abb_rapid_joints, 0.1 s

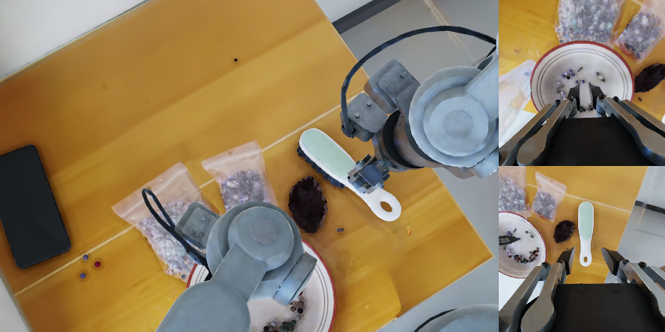R joints 38 36 -104 128 147 0 57, 324 -186 109, 15 -1 -99, -9 -100 0, 53. L joints -6 -64 72 -101 -150 5 -73, 356 25 36, 1 0 -100, 7 -100 0, 15. Camera 256 143 1139, 18 -22 -96, -77 -63 0
T_ROB_R: MoveAbsJ [37.7,36.3,-103.6,127.9,147.5,0.0,57.2], vmax, fine, tool0;
T_ROB_R: g_MoveTo 53.1;
T_ROB_L: MoveAbsJ [-5.9,-64.1,72.1,-100.9,-150.5,4.7,-72.5], vmax, fine, tool0;
T_ROB_L: g_MoveTo 15.3;

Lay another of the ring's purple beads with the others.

T_ROB_R: g_MoveTo 54.3;
T_ROB_L: MoveAbsJ [-5.6,-64.1,72.2,-100.5,-150.0,4.6,-72.0], vmax, fine, tool0;
T_ROB_L: g_MoveTo 15.9;
